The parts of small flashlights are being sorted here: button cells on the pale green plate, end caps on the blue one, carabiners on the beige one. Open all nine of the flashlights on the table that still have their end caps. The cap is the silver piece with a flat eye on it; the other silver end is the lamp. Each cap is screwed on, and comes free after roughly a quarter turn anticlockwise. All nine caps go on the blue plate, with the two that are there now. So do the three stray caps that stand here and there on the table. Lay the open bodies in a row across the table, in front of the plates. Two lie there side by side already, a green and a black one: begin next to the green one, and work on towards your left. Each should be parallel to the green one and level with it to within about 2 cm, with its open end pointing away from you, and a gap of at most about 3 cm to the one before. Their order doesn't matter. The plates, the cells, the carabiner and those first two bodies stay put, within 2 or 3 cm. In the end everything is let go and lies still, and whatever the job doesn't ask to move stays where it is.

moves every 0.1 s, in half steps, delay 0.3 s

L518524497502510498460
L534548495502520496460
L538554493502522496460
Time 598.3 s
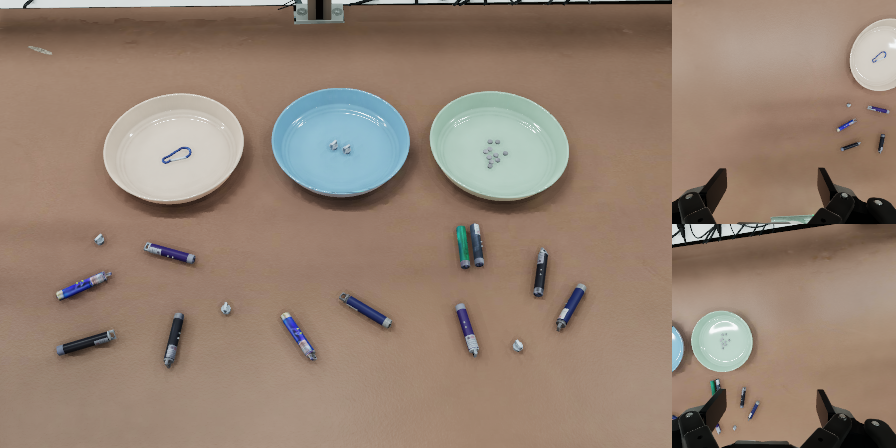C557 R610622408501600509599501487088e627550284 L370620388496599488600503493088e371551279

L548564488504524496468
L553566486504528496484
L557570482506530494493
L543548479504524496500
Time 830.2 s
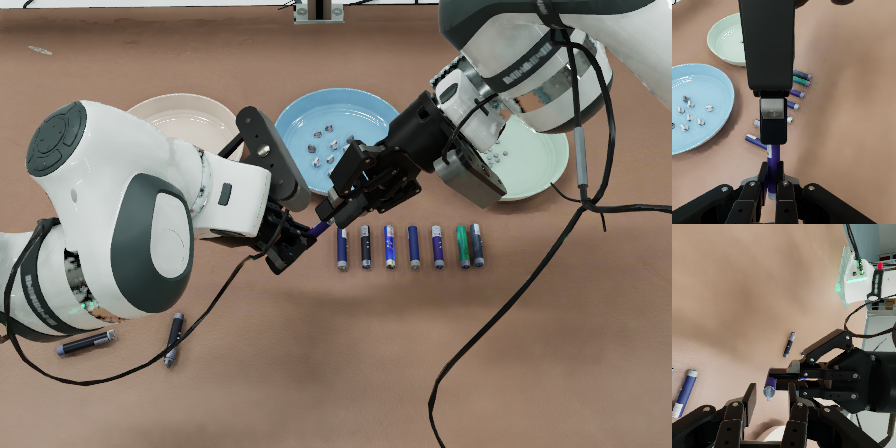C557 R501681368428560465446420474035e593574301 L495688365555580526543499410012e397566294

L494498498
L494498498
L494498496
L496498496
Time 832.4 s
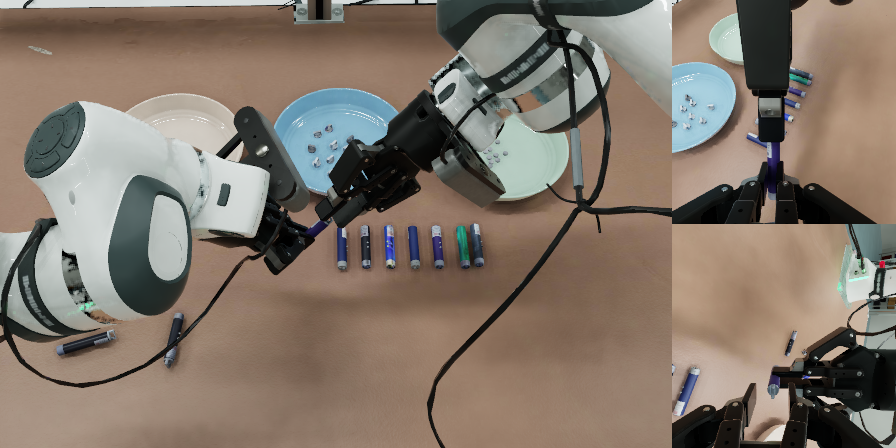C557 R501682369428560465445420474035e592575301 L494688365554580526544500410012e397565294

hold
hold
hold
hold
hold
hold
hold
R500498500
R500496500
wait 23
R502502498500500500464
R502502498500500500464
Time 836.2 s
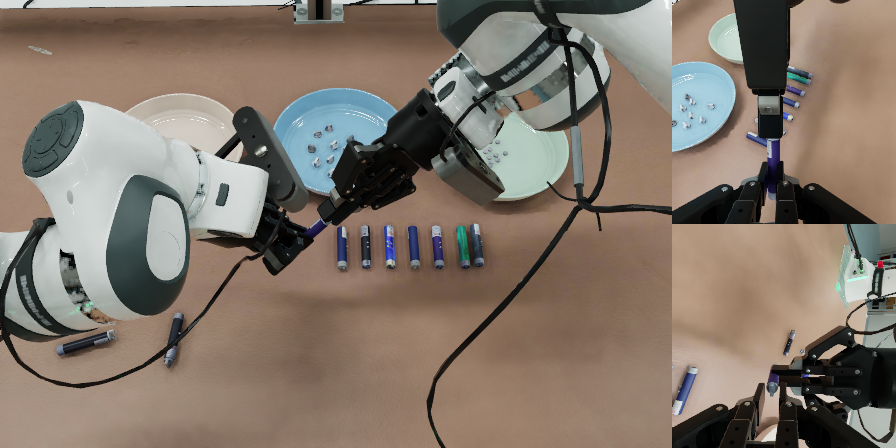C557 R501681369428560465446420474004e592575301 L494688365554580526544500410012e397565293

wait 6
R502500498533474515497
R502500498565446530497
R502500500589426541497
R502500500600418548497
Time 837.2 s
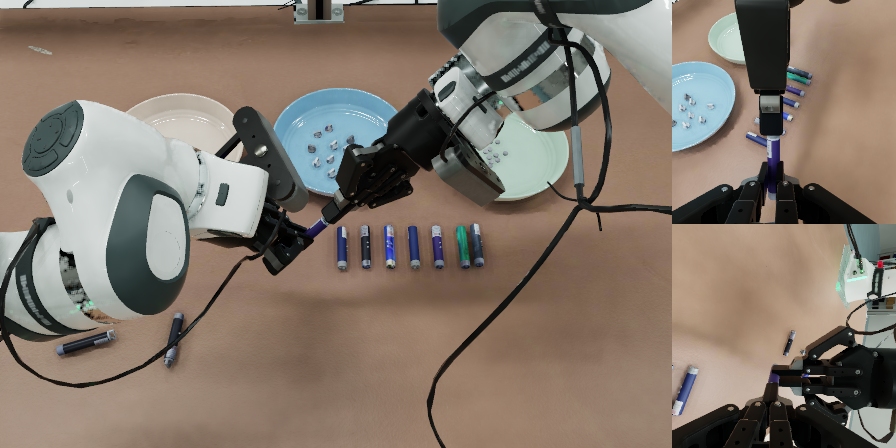C557 R501681369428560465448420471002e593575301 L494688365554580526544499410012e397565293

R502500500604414548497
R504500500608412548497
R504500502608412548497
R504500502610412546497
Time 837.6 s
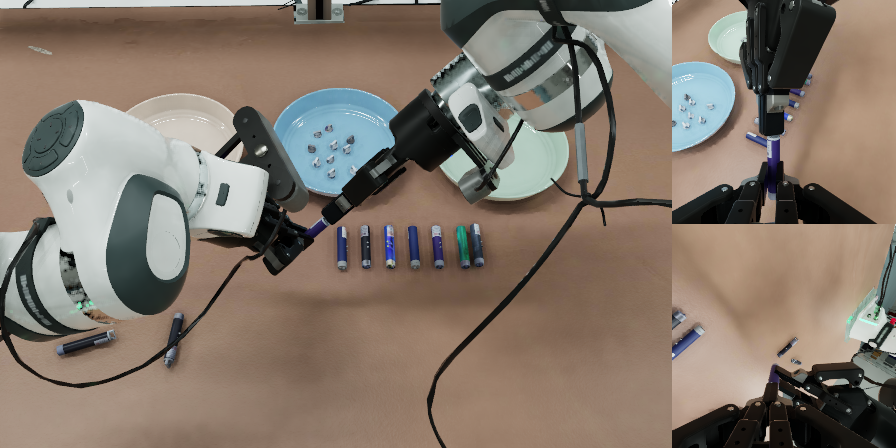C557 R501681369427559465481433428002e594575302 L494688365554580526544499410012e397565293

R506500502610410546497
R504500502610410546497
R504502502610410546497
R502502502610410546497
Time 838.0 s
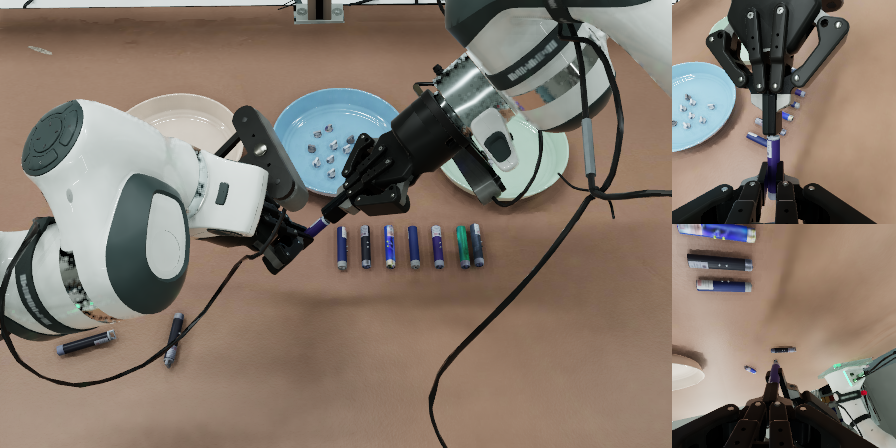C557 R501681369426558465531483407002e595575303 L494688365554580526544499410012e397565294

R502504502579436531497
R500504504547462516497
R500502504524482505497
R500502504514490498497
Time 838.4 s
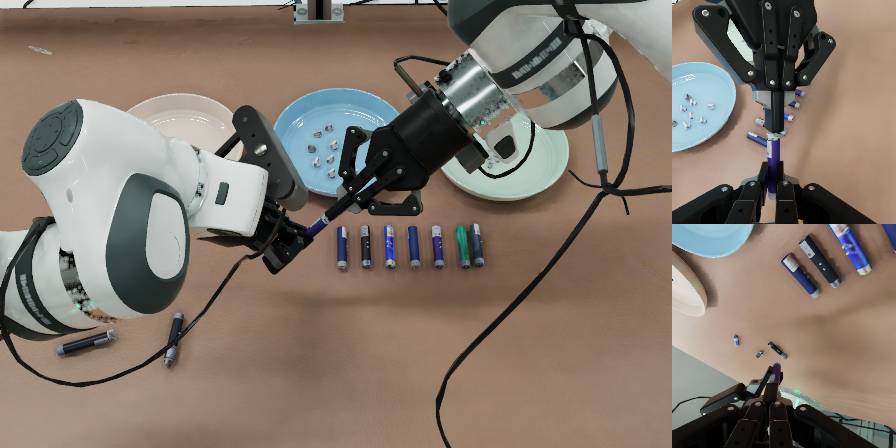C557 R502681369426558465564541435002e597575304 L494688365554580526544499410012e397565294

R500502504510492498497
R500502504510494496497
R500502504508494496497
R500502504508494496497
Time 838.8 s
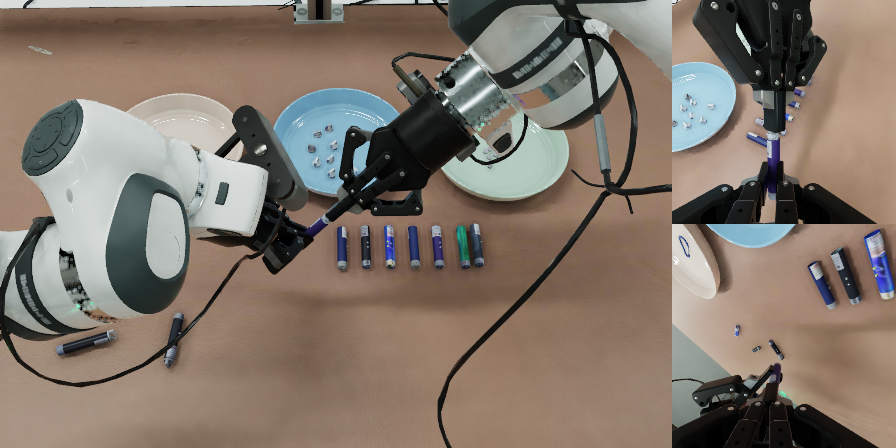C557 R502681369426558465567552446002e597575305 L494688365554580526544499410012e397565294

R500504504508494496497
R500504504508494496497
R500502504508494496497
R500504504508494496497
R500504504508494496497
R500504504508494496497
R500504504508494496497
R500504504508494496497
R500502504506496498497
R500502504
R500502504
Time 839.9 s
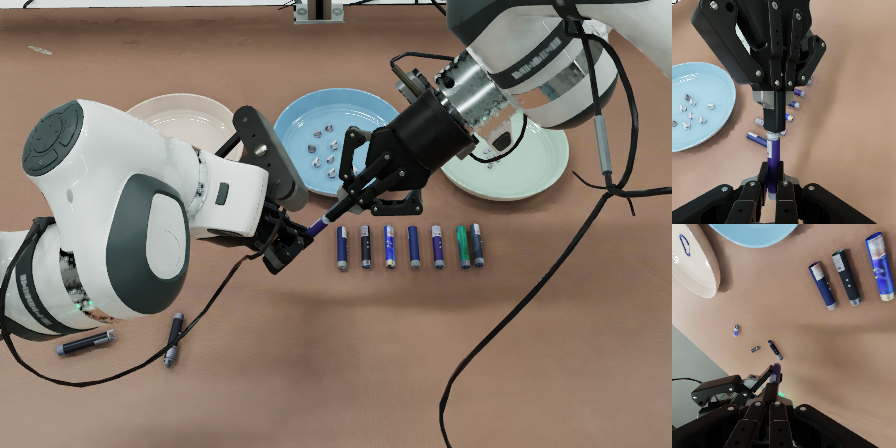C557 R502681369427559465568552448002e597575304 L494688365554580526544499410012e397565294

R500502504
R500502504
R500502504
R500502504
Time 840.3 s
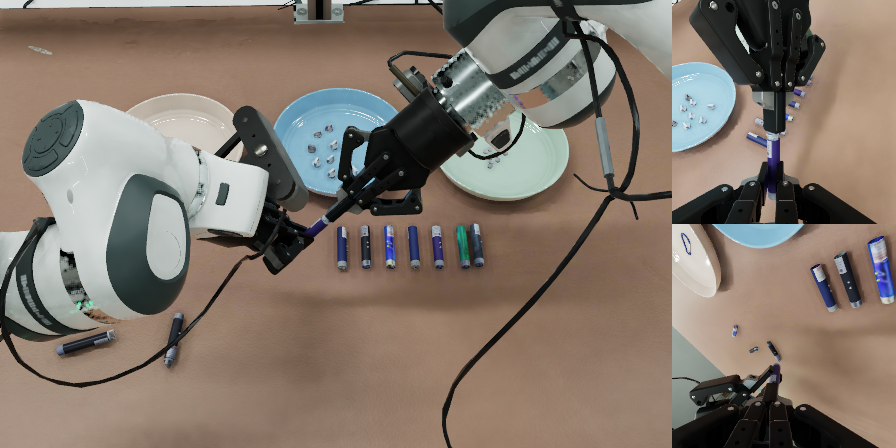C557 R502681369428560465569553450002e598574304 L494688365554580526544500410012e397565294

R500502504
R500502504
R506498506 L498504498
R510494508 L496506498
R518488513 L492508496
R524482513 L490510492
R531474515 L486512488
R538468513 L482512487
R543464532496506496497 L484508493490490498490
R548464548494512492497 L486506500482480495490
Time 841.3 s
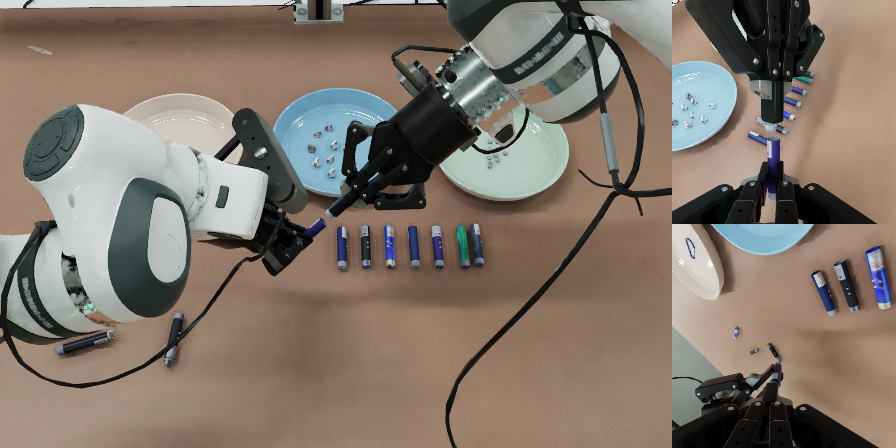C557 R504679371428561466568554451002e599574305 L494689365554580527544500410012e397566295

R540476567490520486497 L492500504478472495490
R527490581489526482497 L498498504474470495490
R515502587489528482497 L506492506474468495490
R505516594491532480497 L508486506474468495490
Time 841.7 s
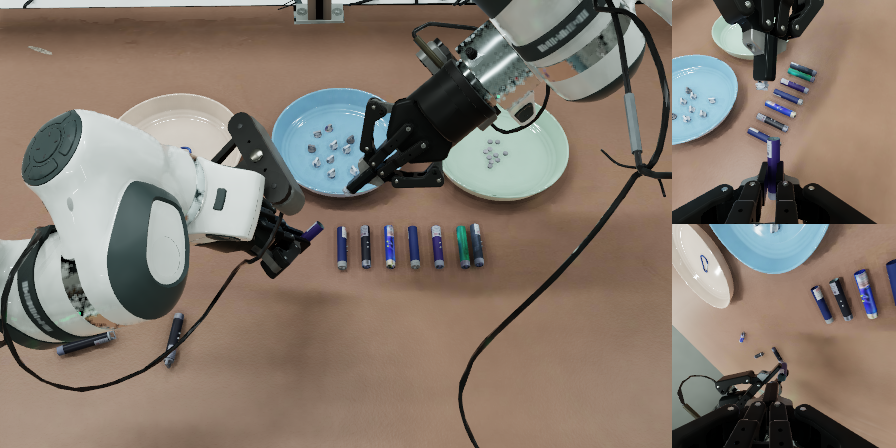C557 R509676377428562469567553449002e601573305 L493691366554580526547497412012e397567296

R498528602491532480497 L508482506474468495490
R494536606491534480497 L504480504474468495490
R493534580493524484497 L500478500480476495490
R491536580492524486497 L498480500480476497490
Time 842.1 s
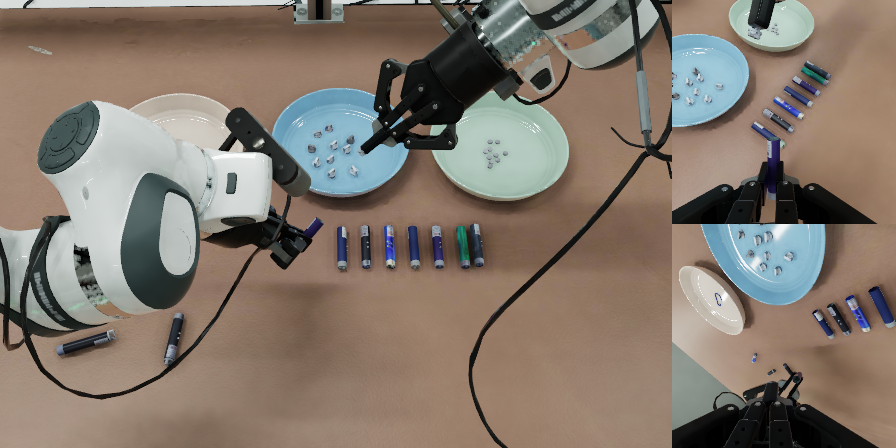C557 R512673391429567478562546437002e601575307 L494693368551582525561486422012e401567294

R491536586493528484497 L498482502478474499490
R493536598493532482497 L498482504476470499490
R491530576494524486497 L500480502482478499490
R489538578496526486497 L500482502482478501490
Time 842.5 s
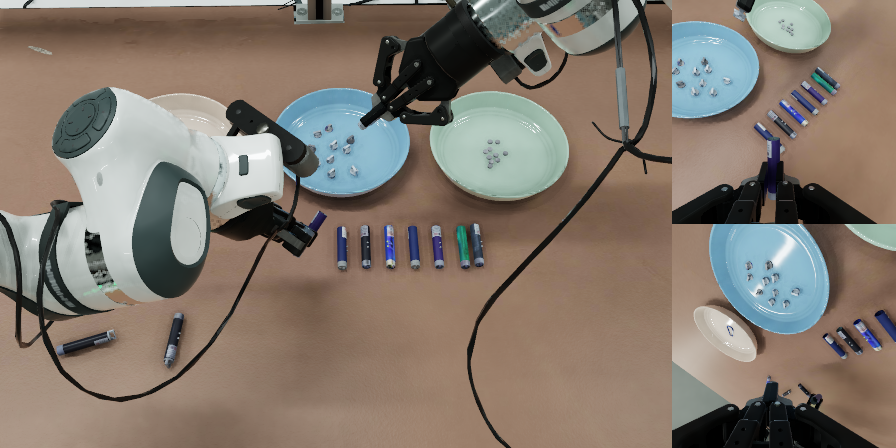C557 R513675401430570484557541429002e600580310 L495693369549583524568480430012e404567292

R489544582496528486497 L498484502480476503490
R491552592495532484497 L498488506476472503490
R490544570496524486497 L498486504482478503490
R488560566496526488497 L500490506482478503490
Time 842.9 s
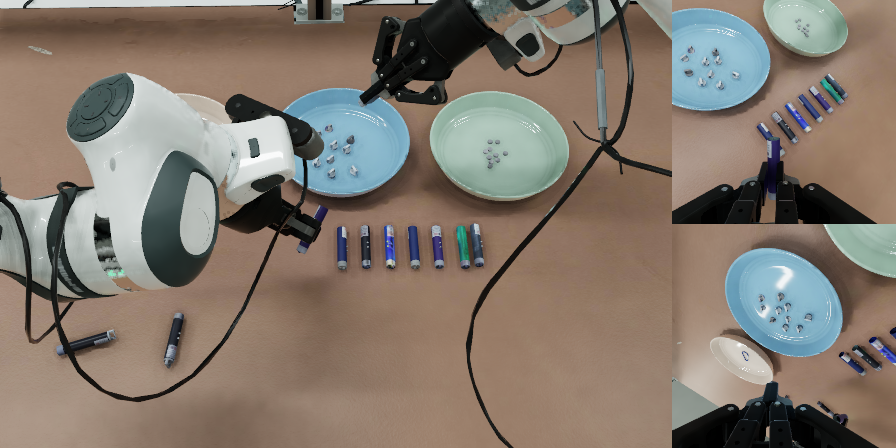C557 R513678413432573492549537421002e598586314 L496692371547585523576475440012e408568289

R486574562496530488497 L500494508480474505490
R488584562496534486497 L500498512478472507490
R486598548496534486497 L501504516476468511490
R487606534498532486497 L505512520473464515490
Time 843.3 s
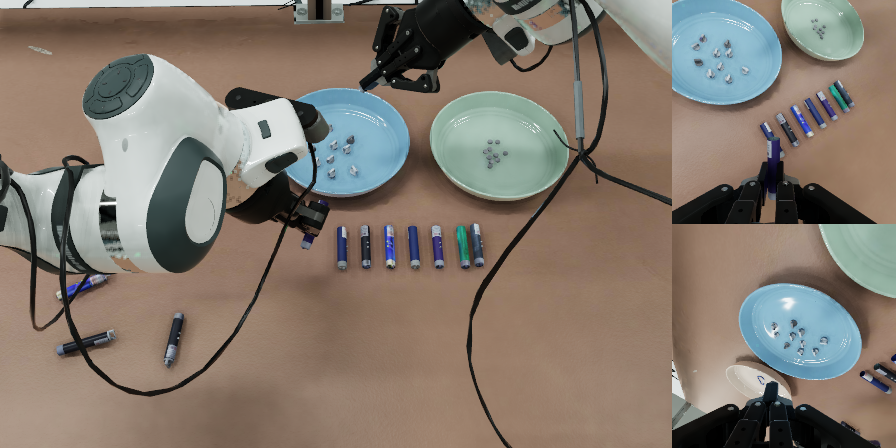C557 R513684424436576501538533413002e595596317 L497691372542588521583471453012e411568287

R487588520498524490497 L505512518478470513490
R488580512498516492497 L505520518477470519490
R490570508498508496497 L503526518477468523490
R492560510498506498497 L499530518475464531490
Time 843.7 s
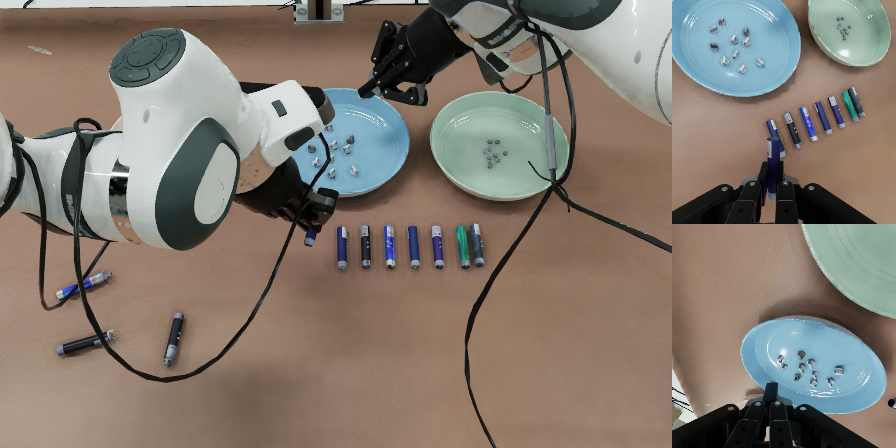C557 R513696430440579509527530409002e593603319 L497692373536592517590471468012e414570286

R490556510 L499532520475464535490
R490540510 L499532518477468537490
R488526508 L499534518479472539490
R488514506 L497544518485478533490
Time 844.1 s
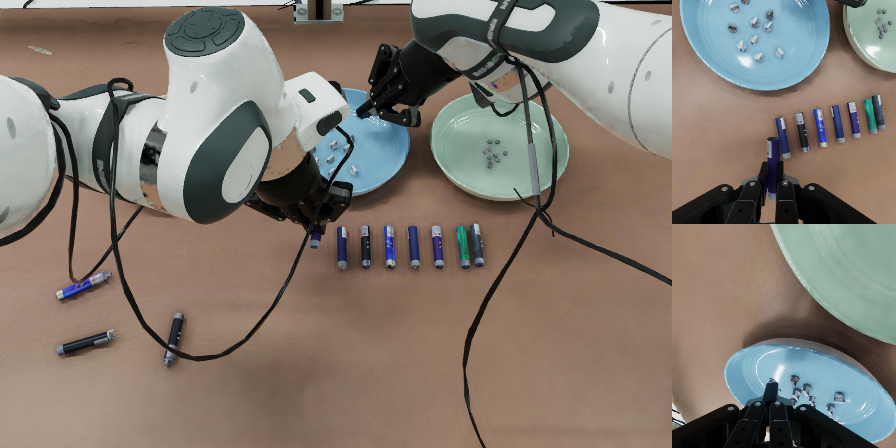C557 R513705430442581510525529408002e591609319 L498695374523597510596479484012e420575286

R488508506 L497550520491484526490
R488506504 L495540518495490516490
R490508504 L492538514498492512490
R490510502 L488528510498494508490
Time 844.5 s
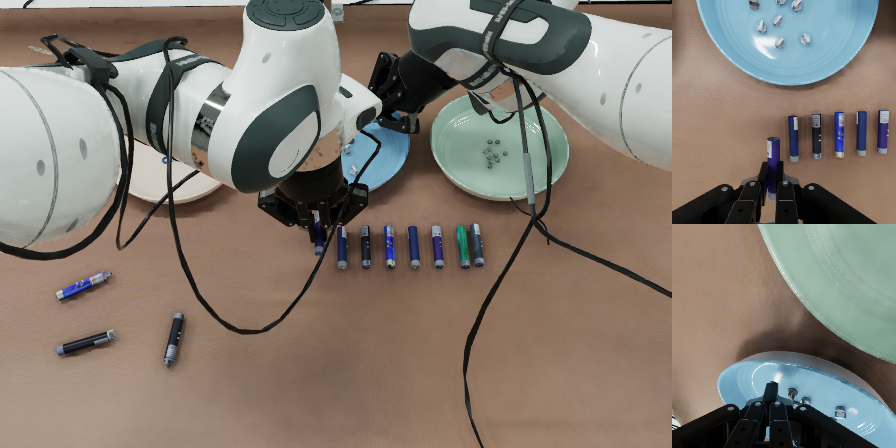C557 R513708430442581510525529408002e591612320 L499701374506600501600494497012e426585289

R490510502 L486520508498494506490
R490510502 L486510508498494506490
R490510502 L486506510498494504490
R490510502 L488506510500494504490
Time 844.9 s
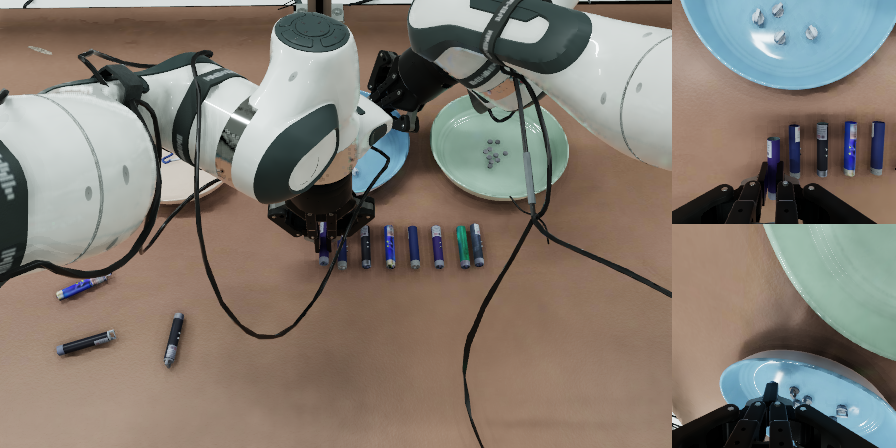C557 R513708431442581511525530408002e591612320 L500709375502600500600498498012e429592291

R490510502 L488508510500494504490
R490510502 L488508510500494504490
R492508500 L490510510500494502490
R494506500 L490512510500494502490
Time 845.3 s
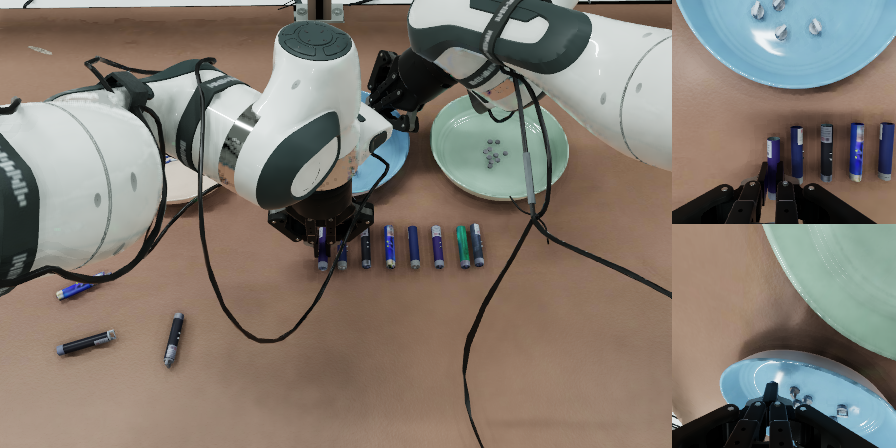C557 R513708431442581511524529407002e591613320 L499711375501600500600499498012e430594292

R494502500 L490506510500492502490
R496498500 L492502510500494502490
R496498500 L494496510500494502490
L492496510500494502490
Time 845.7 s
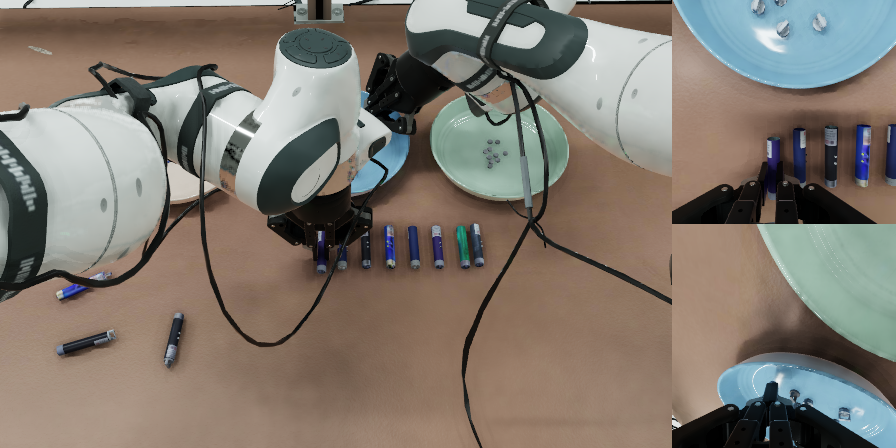C557 R512710431442581511523529407002e591614320 L499714375501600500600499498012e430595292

L492496508498494502490
L492496508498494502490
L490496508498494502490
L490496508498494502490
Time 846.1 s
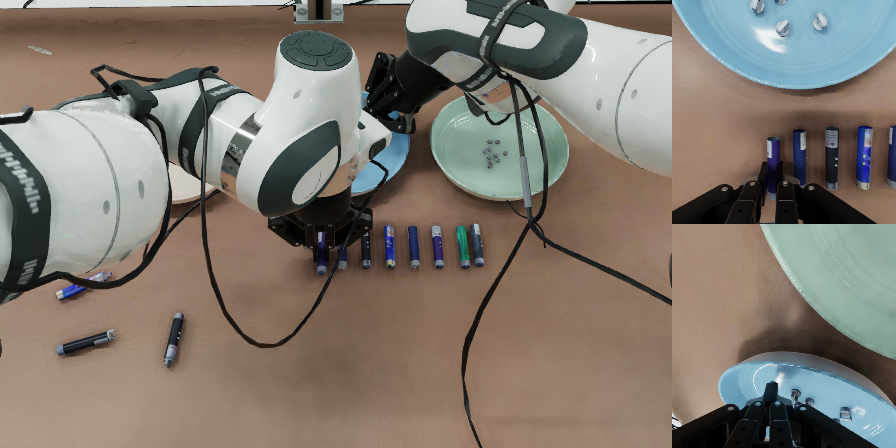C557 R512709431442581511523529407002e591615320 L499714375501600500600499498012e430596292

R496500498 L490496508498494502490
L490496508498494502490
L490496508498494502490
L490496506498494502490
L490496506498494502490
